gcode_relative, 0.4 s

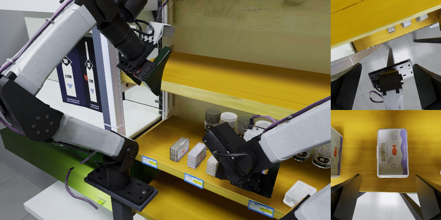R 178 -74 39, 84 2 -54, 2 -100 -2, 87. L 109 202 283, 63 -21 -75, -36 -93 -4, 87. Camera -388 -174 499, 76 49 -43, 54 -84 0

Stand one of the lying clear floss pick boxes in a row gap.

T1 G91 G1 X13.6 Y-13.1 Z-14.0 A-1.1 B0.9 C-1.6 S41.7
T2 G91 G1 X0.1 Y0.8 Z-0.1 A0.0 B0.0 C0.4 S87.0
